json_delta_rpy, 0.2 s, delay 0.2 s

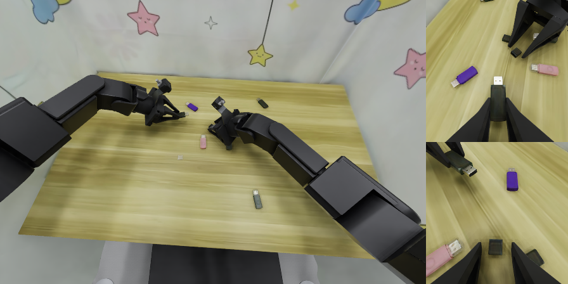R 571 2 13, 47 61 -64, 79 -61 -1, 35. L 595 126 53, 14 -75 -65, -98 -18 0, 18. Base. Camera 217 23 547, 48 -3 -88, -3 -100 1

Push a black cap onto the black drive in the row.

{"right": {"position": {"x": 2.9, "y": -0.6, "z": 1.7}, "rotation": {"roll": -0.2, "pitch": -0.4, "yaw": -0.3}, "grip": 0.00}, "left": {"grip": 0.00}}
